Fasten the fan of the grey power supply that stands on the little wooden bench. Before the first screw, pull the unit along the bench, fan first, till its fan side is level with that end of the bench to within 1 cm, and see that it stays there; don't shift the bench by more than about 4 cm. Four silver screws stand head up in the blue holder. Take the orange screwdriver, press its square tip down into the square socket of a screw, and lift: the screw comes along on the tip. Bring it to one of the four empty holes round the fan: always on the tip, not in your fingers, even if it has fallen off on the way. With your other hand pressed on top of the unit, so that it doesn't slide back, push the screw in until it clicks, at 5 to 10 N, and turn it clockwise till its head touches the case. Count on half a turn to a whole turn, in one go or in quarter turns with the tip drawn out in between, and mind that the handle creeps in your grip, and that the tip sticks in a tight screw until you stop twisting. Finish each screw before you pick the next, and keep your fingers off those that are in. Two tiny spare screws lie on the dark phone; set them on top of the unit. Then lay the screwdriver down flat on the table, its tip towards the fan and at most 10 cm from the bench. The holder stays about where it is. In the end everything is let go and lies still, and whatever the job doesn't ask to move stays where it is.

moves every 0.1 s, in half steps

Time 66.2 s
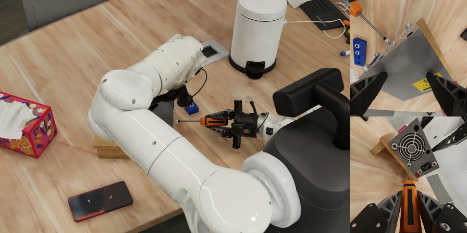C546 R522750488411526537500418558024e646691447 L484729483470592524436499423075e472645398

R494498498 L504524486
R497498501 L504524486
R501498498 L504524486
R506498499 L504524486
R504498498491500499490 L504524486
R501498498483500501490 L504524486
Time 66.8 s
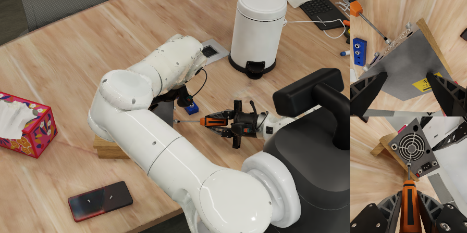C546 R523750488411528536500421561024e646690447 L484729483470592524436499423075e472645398

R499498497467500500490 L504524486
R499500497451500500490 L504524486
R499498497443500500490 L504524486
R499498497440500502490 L504524486
R501498498440498502490 L504524486
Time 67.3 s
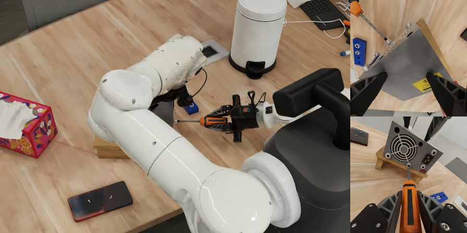C546 R522750487411542519500460592024e646687449 L484729483470592524436499423075e472645398

R500498500441498500490 L504524486
R500498500441500500490 L504524486
R498498499440500502490 L504524486
R498498499442500501490e479522503 L504524486
R498498499442500501490e475524503 L504524486
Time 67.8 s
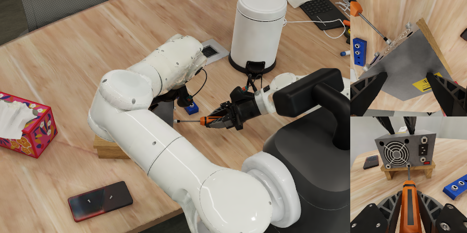C546 R522750485411545493500515599024e642689451 L484729483470592524436499423075e472645398

R497496501450502501490 L504524486
R499498502460500500490 L504524486
R499498502474500500490 L504524486
R499498502483500501490 L504524486
R500498500502500501490 L504524486
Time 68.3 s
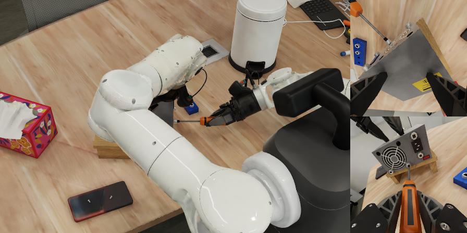C546 R522750485411541481500541591024e638692452 L484729483470592524436499423075e472645398

R501500503521500501490 L504524486
R507498500516500501490 L504524486
R510498499 L504524486
R517500499 L504524486
R523498501 L504524486
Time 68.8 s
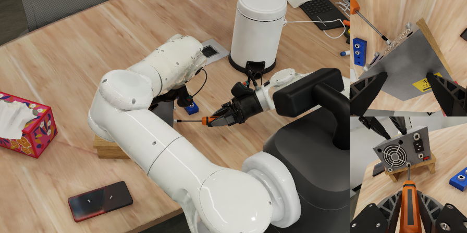C546 R525750485411543485500534594024e641690451 L484729483470592524436499423075e472645398

R516498501509500501490 L504524486
R504498500519500500490 L504524486
R501498498542500501490 L502518489
R502498501561500501490 L502510494498500499500
R500498493574498499490 L499506497
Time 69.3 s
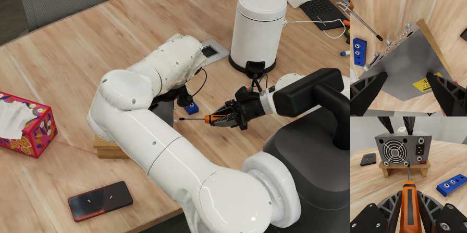C546 R526750488411546503501495600024e646687449 L484729483470592524436499423075e472645399

R500498493585498500490 L497500501501500498500
R500498488590498500490
R500500486587498501490e511518476
R498500485578498500490e503528476 L499502497
R498502492571500500490 L499502497
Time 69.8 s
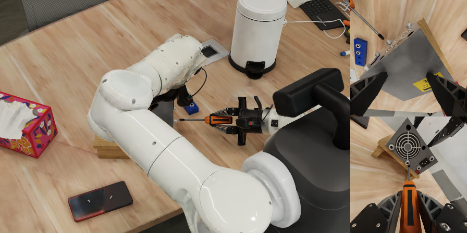C546 R526749488411529535500423564024e649689445 L484729484470592525436500423075e472645398

R499500494559500500490 L497502498
R502506494546500498490 L497502498
R502506497529500499490 L499502497
R502506497517500499490 L499502497
R501502498507500500490 L498502499
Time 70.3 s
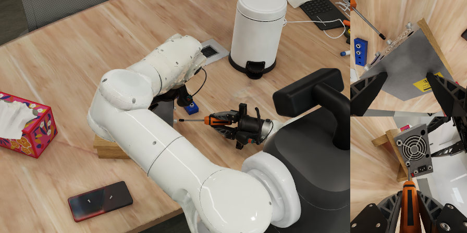C546 R526748488411517543500407536024e647694443 L484729483471592525436500423075e472645398

L498502499
L497502498
L497502498
L497502498
L498502499
L499502497
L497502498
L497502498
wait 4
R497502501506500499490 L500510496
R493502500510500499490 L503516492498500499500
R493502500507500500490 L505520489494502498500
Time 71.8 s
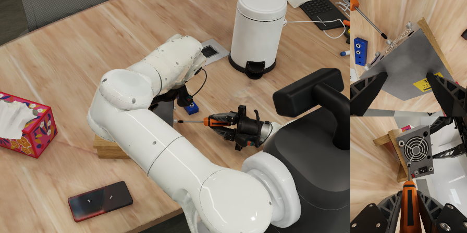C546 R525749487411515543499405533024e647695443 L484729484470592525436500424075e472645398

R494500501 L505526484494502498500
R493498503 L505526484
R492498502 L504524486
R492498502 L504524486495500497500
R492498502 L504524486495500497500
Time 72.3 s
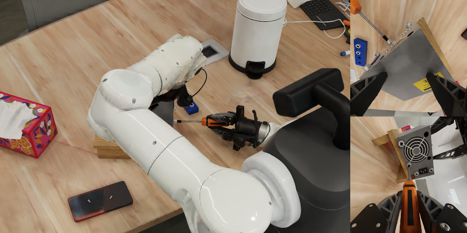C546 R523749488411515543500405532024e646696443 L484729484470592525435500424075e472645398

R494498501 L504524486495500497500
L504524486495500497500
L504524486495500497500
L504524486
L504524486
L504524486
L504524486
L504524486
L504524486
L504524486
L504524486
L504524486
L504524486
R496500500 L504524486
R493502500 L504524486
R496502500490500501490 L504524486
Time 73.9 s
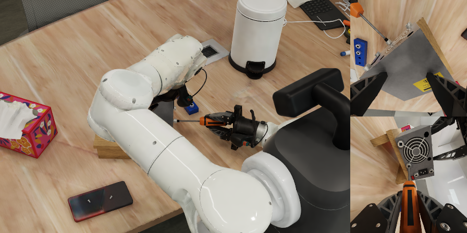C546 R522749488411515543500406533024e645696443 L484729484470592525435500424075e472645398

R500504500481500500490 L504524486
R500502500464500501490 L504524486
R501502498450500501490 L504524486
R503502499442500499490 L504524486
R503500499439498499490 L504524486
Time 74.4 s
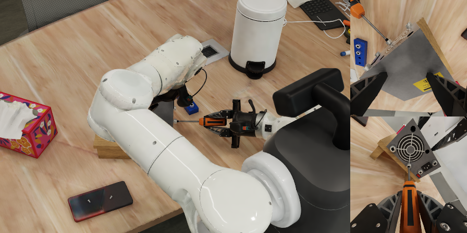C546 R522750487411531533500428569024e647693445 L484729484470592525435500424075e472645398

R500500500438498501490 L504524486
R500500500438500501490 L504524486
R503500499438500501490 L504524486
R502500501438500501490 L504524486
R502500501438500501490 L504524486
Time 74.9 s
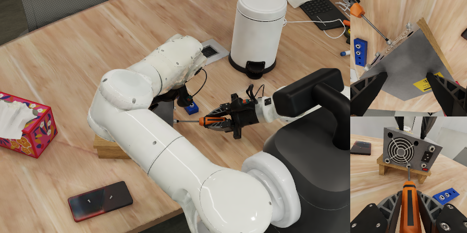C546 R522750486411544510500479598024e645691448 L484729484470592525435500424075e472645398

R500500500438500501490 L504524486
R499500502438500501490 L504524486
R499500502438500501490e471526505 L504524486
R501500503448500500490e473524502 L504524486
R501500503457500501490 L504524486
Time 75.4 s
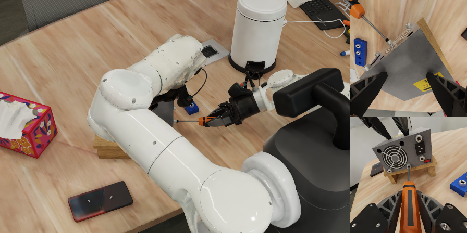C546 R521750485410542485500533595024e640695449 L484729484470592525435500424075e472645398

R502500501471500501490 L504524486
R502502501481502500490 L504524486
R502502501501502498490 L504524486
R502502504519500500490 L504524486
R507500500514500500490 L504524486
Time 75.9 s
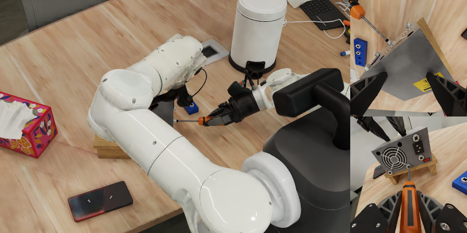C546 R521750485410542484500535594024e638695450 L484729484470592525435500424075e472645398

R512500500 L504524486
R521500501 L504524486
R526502500 L504524486
R519502500509500501490 L504524486
R508500503519500500490 L504524486
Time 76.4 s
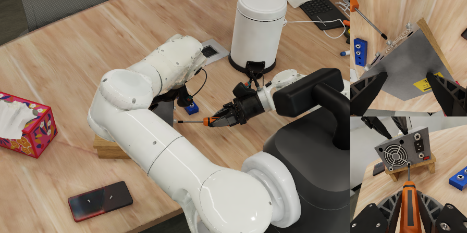C546 R525750485411543486500530595024e642693449 L484729484470592525435500424075e472645398

R502500504542500501490 L504518490
R504500505561502501490 L502512494498500499500
R504500498577500499490 L498506496
R503500495587498498490 L497500501500498500500
R501498491588498499490
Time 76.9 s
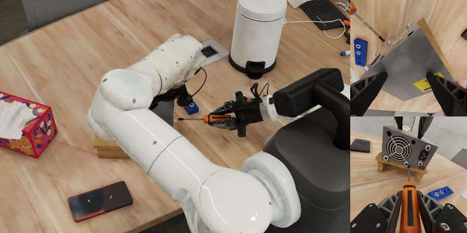C546 R525749488411542518500462593024e648690445 L484729484471592525435500424075e472645398

R501502491588500499490
R502502489580498501490e504524474
R501504491571498500490e499530476
R503506499558502499490
R504506500546502498490
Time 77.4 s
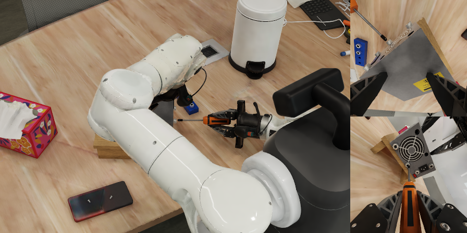C546 R525748487411522539500412547024e649694441 L484729484471592525436500424075e472645399

R506506499531502500490
R504508500517502499490
R503506502508500498490
R503504502
R503502502
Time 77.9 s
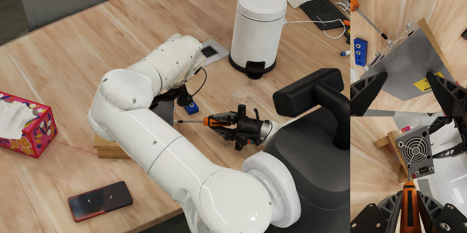C546 R525749487411517542499407536024e648696440 L484729484471592525436500424075e472645399

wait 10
R499498502 L500508496
R496498502 L503516492497500498500
R494498501 L505520489
R493498500 L505526484494502498500
R491498499 L507524485494502498500
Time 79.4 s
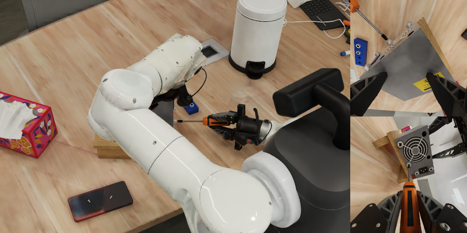C546 R524749487411517542499407536024e647697440 L484729484470592525435500424075e472645399

R490500501 L506524487
R490500501 L504524486
R490500501 L504524486
R494500501 L506524487
L506524487
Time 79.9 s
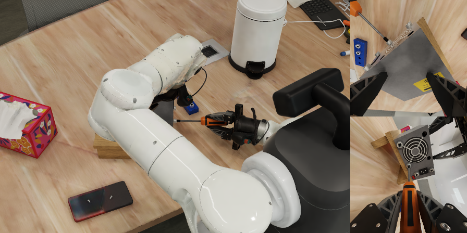C546 R523749488411517542499407536024e646698440 L484729484470592524435499424075e472645399

L504524486
L504524486
L506524487
L506524487
L504524486
L504524486
L506524487
L506524487
L504524486
L504524486
L506524487
R496500500 L506524487
R493500500 L504524486
R496500500490500501490 L504524486
R498502499483500501490 L506524487
R500500500465500499490 L506524487
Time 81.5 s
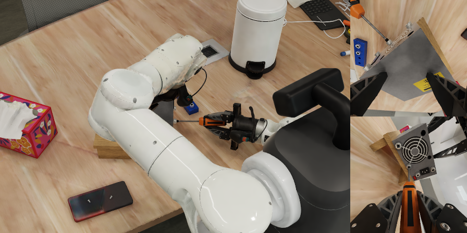C546 R521749487411521540500411546024e646697441 L484729484470592524435499424075e472645399

R501500498451500500490 L504524486
R501500498443500500490 L504524486
R502500501440500502490 L506524487
R502498501441498500490 L506524487
R502498501441500500490 L504524486
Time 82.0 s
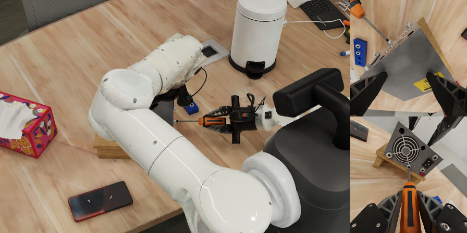C546 R521750487411539523500449586024e647694444 L484729484470592524435499424075e472645399

R502498501441500500490 L504524486
R502498501440500502490 L506524487
R501498503438500501490 L506524487
R499498502439500499490 L504524486
R499498502441500500490 L504524486
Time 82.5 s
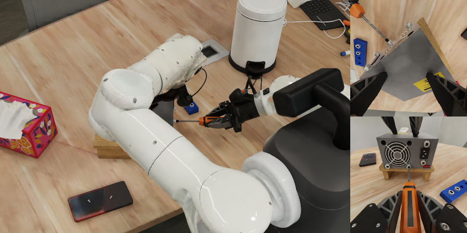C546 R521750486411545498500505600024e643694447 L484729484470592524435499424075e472645399

R499498502442500501490e468524506 L506524487
R499500502451500502490e471522505 L506524487
R499500502460502500490 L504524486
R499500502472500499490 L504524486
R499500502481500500490 L506524487
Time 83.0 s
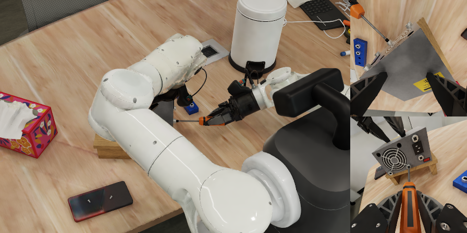C546 R521749485411541481500541591024e637698448 L484729484470592524435499424075e472645399

R499500502502502501490 L506524487
R501500503519502500490 L504524486
R504500500514500500490 L504524486
R512498500 L506524487
R518500502 L506524487
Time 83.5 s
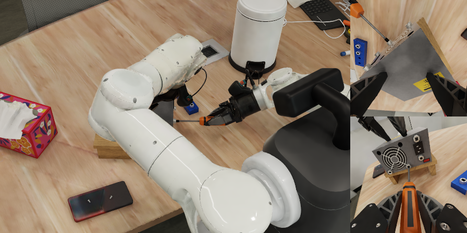C546 R522750486411542484500535594024e639697448 L484729484470592524435499424075e472645399

R525500502 L504524486
R525500502 L504518490497500498500
R519498500499502502490 L502510494498500499500
R515496498496500502490 L499506497500500500500
R516498501 L497500501501498498500
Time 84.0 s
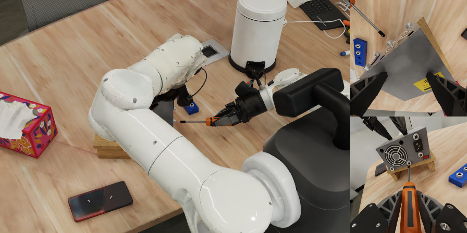C546 R527750485411541483499536593024e642695447 L484729484470592524435499424075e472645399

R511498505
R505498503
hold
hold
R517492503
R530488505503500499490
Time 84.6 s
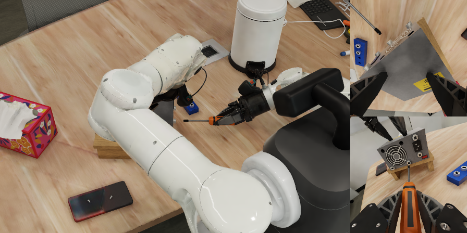C546 R530749486411542484500536593024e642694448 L484729484470592524435499424075e472645399

R536484530519482496490
R532478551536464492490
R512472579544462490490
R493474578546458491490
R480472573546456491490
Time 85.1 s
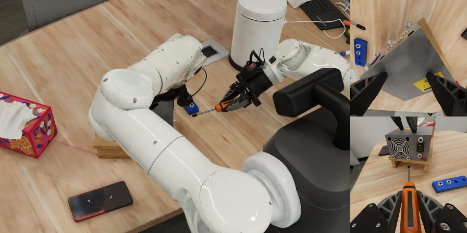C546 R535745499423557471468505595024e633689457 L484729484470592524435499424075e472645399

R479470574544458490490
R475466569546458491490
R474464567547458489490
R472464556545456488490
R470462552544456490490
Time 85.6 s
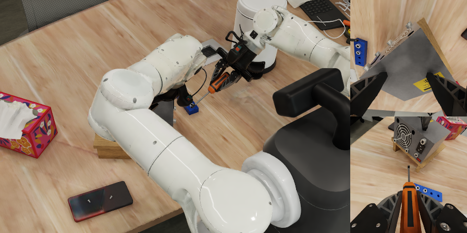C546 R529738514442576471431474568024e611681468 L484729484470592524435499424075e472645399

R468464546546456491490
R468464543547456489490
R467466534545456488490e449446513
R466466528545456488490e461448509
R472472525546456487490
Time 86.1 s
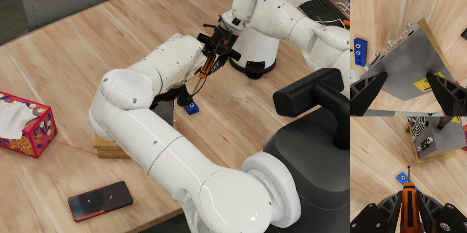C546 R521730524460591486409463520024e597669471 L484729484470592524435499424075e472645399

R468472517545456488490
R466474509545454488490
R468476506547452489490
R469480500544452490490
R474484496544454490490
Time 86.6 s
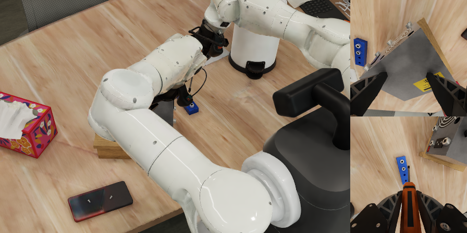C546 R513725527471595513409476467024e596665472 L484729484470592524435499424075e472645399

R477494492545456488490
R480504487544454487490e524486503
R485524486534462491490e519490503
R495538492529470492490
R499540494515484495490
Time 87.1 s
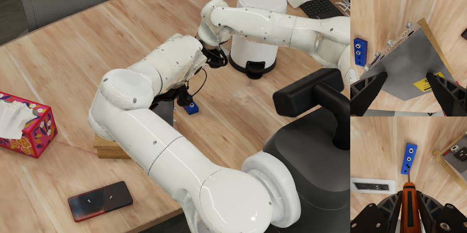C546 R509728526470589534424499435024e601664472 L484729484470592524435499424075e472645399

R501536491
R501518498
R500506500e497490501
Re497488501
hold
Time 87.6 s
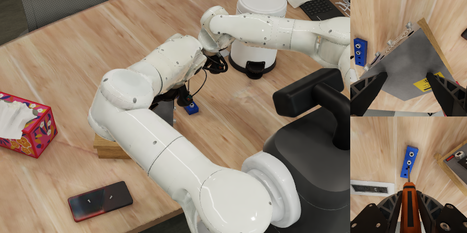C546 R509732525471589534425500434024e601664472 L484729484470592524435499424075e472645399

hold
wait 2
R497510498
R496522495
R498524496
R501522498
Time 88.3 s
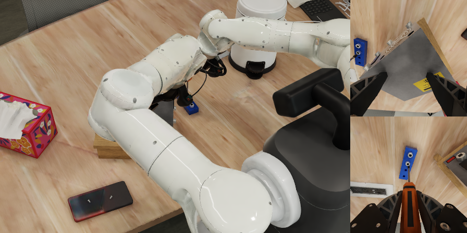C546 R508735524470589534425500434024e600665472 L484729484470592524435499424075e472645399

R502514501e494488501
R503512499e496484502
R503506502
R502508501
R500510500
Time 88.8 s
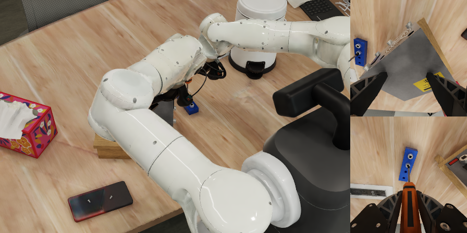C546 R508737524470589534425500434024e600664472 L484729484470592524435499424075e472645399

R502510501
R502512501
R500512500e493490500
R500508500e494490501
hold
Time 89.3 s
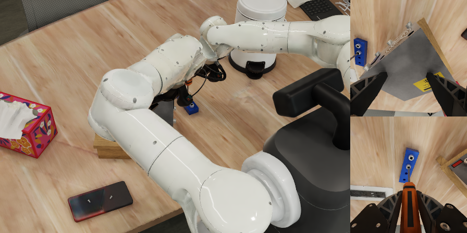C546 R509739525470589534425500434024e599663472 L484729484470592524435499424075e472645399

hold
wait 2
R499502502
hold
R499500502
R500498500
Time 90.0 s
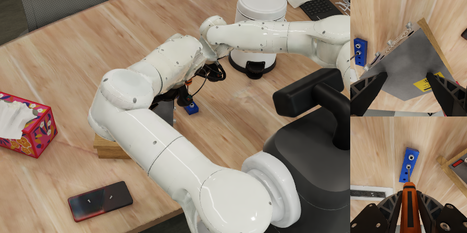C546 R509739525470589534425500434024e599663472 L484729484470592524435499424075e472645399

hold
R500496500e494484501
R500494500e494482501
R499492502
R499492502
R500492500
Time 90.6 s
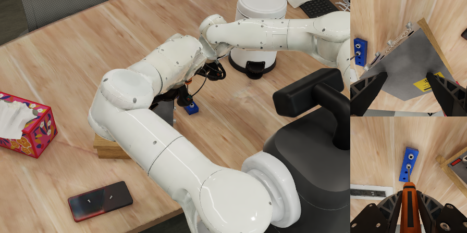C546 R508738525470589534425500434024e598660472 L484729484470592524435499424075e472645399

R502490501
R500490500
R500490500
R501488503
R501486503e497482501
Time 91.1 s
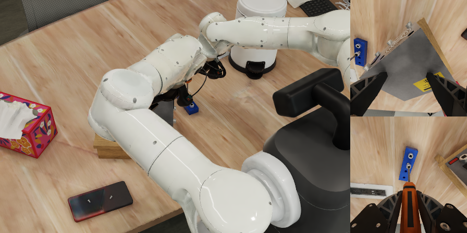C546 R508736525470589534425500434024e598659472 L484729484470592524435499424075e472645399

R501484503e497480501
R502482504
R500480500
R502480501
R502486504
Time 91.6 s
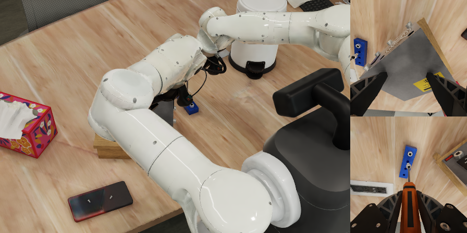C546 R508732525470589534425500434024e599656473 L484729484470592524435500424075e472645399

R502492504
hold
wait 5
R501482498
R502464497499502502490
R517454485484516521490
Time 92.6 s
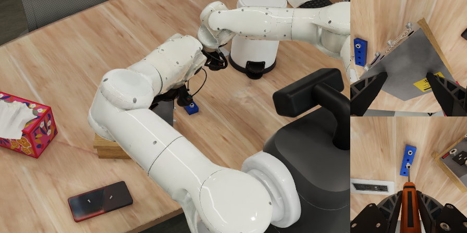C546 R509727523468589532423496436024e603655472 L484729484470592524435500424075e472645399

R534454472472530537490
R551474468468536543490
R548490454466536547490
R552508443464536546490
R552510441464534546490
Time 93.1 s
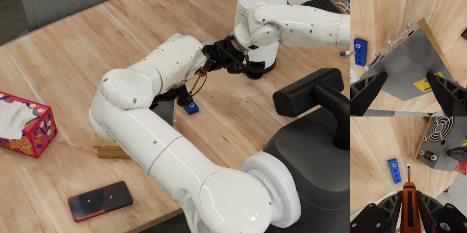C546 R521722514442578521420447473024e630658467 L484729484470592524435500424075e472645399

R549518434464534546490
R547520430464536546490
R543526421462536545490
R542530418462536545490
R539536409462534545490
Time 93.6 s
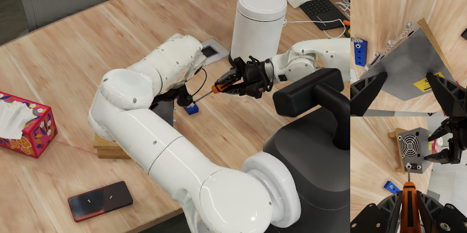C546 R532724496418553523451415519024e652661453 L484729484470592524435500424075e472645399

R535540404461536544490
R524542399460536541490
R514540395462534542490
R489534408468526536490
R469534421472520525490
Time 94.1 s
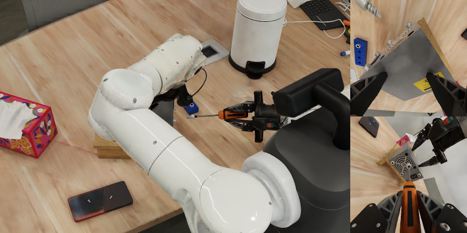C546 R533731475412529538496416554024e656665449 L484729484470592524435500424075e472645399

R462518455486510515490e473550516
R467510477495502504490e484536506
R484502499
R494500498
R501504498
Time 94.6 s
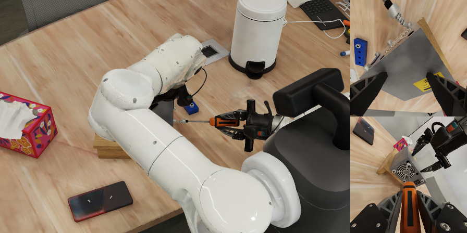C546 R528732471412527539501418558024e652672452 L484729484470592524435500424075e472645399

hold
hold
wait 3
R496502502 L500508496
R492502502498498499490 L503516492498500499500
R487500501 L505520489494502498500
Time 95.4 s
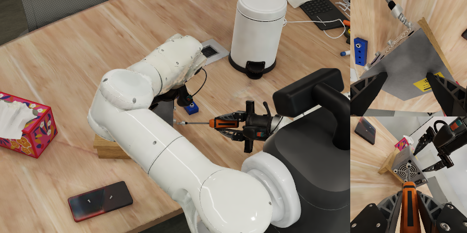C546 R527734471412528538500419558024e651673452 L484729484470592525435500424075e472645399

R485496502 L505526484494502498500
R485496502 L504526486
R485498502 L504524486
R485498502 L504524486
R485498502 L504524486
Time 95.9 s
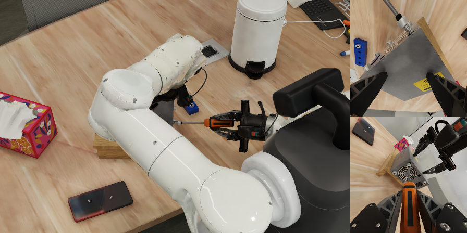C546 R524734471412528538500419558024e649674453 L484729484470592525435499424075e472645399

R487496501 L504524486
R486494496 L504524486
R485494493 L504524486495500497500
R485494493 L507524485495500497500
R490494496 L507524485495500497500
